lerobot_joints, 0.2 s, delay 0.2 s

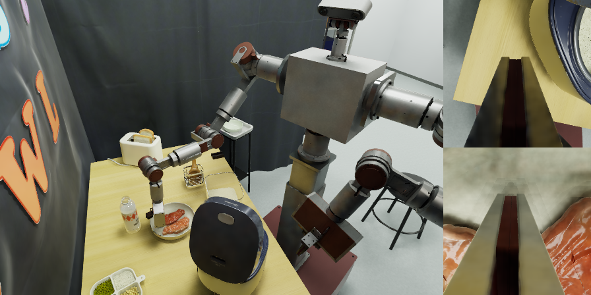R joints 139 -88 -80 -39 -8 84 21, 598 -364 34, 6 -4 -100, -47 -88 1, 0. L joints -145 -57 162 -121 -53 86 -76, 479 238 354, 23 -25 -94, -10 -97 24, 0. Torso joints 140. Base. Camera 951 409 1010, -57 -60 -56, -72 69 0
{"right_j1.pos": 138.9, "right_j2.pos": -88.3, "right_j3.pos": -80.3, "right_j4.pos": -38.9, "right_j5.pos": -8.1, "right_j6.pos": 84.1, "right_j7.pos": 21.0, "right_grip.pos": 0, "left_j1.pos": -145.3, "left_j2.pos": -57.5, "left_j3.pos": 161.8, "left_j4.pos": -121.4, "left_j5.pos": -53.0, "left_j6.pos": 85.8, "left_j7.pos": -76.3, "left_grip.pos": 0, "t1.pos": 140.0, "forward.pos": 0.0, "left.pos": 0.0, "turn_left.pos": 0.0}

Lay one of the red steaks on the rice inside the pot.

{"right_j1.pos": 138.0, "right_j2.pos": -87.9, "right_j3.pos": -80.3, "right_j4.pos": -38.5, "right_j5.pos": -7.7, "right_j6.pos": 82.7, "right_j7.pos": 20.7, "right_grip.pos": 0, "left_j1.pos": -145.3, "left_j2.pos": -57.5, "left_j3.pos": 161.8, "left_j4.pos": -121.4, "left_j5.pos": -53.0, "left_j6.pos": 85.8, "left_j7.pos": -76.3, "left_grip.pos": 0, "t1.pos": 140.0, "forward.pos": 0.0, "left.pos": 0.0, "turn_left.pos": 0.0}
